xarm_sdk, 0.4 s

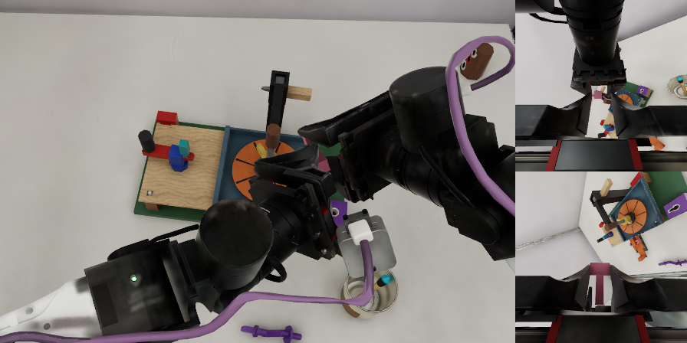R 291 -75 322, 65 37 -67, -56 -36 -75, 42. L 248 -69 345, 67 -73 -16, -56 -36 -74, 41. Camera -12 22 863, 44 -4 -90, -1 -100 4
right.set_servo_cartesian([291.3, -75.0, 321.7, -131.8, -1.7, -58.8])
right.set_gripper_position(389)
left.set_servo_cartesian([248.2, -69.3, 345.3, -101.9, -40.7, -129.5])
left.set_gripper_position(379)

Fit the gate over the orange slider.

right.set_servo_cartesian([290.5, -74.4, 321.6, -131.8, -1.6, -58.4])
right.set_gripper_position(0)
left.set_servo_cartesian([248.2, -69.4, 347.6, -101.4, -40.7, -129.6])
left.set_gripper_position(0)
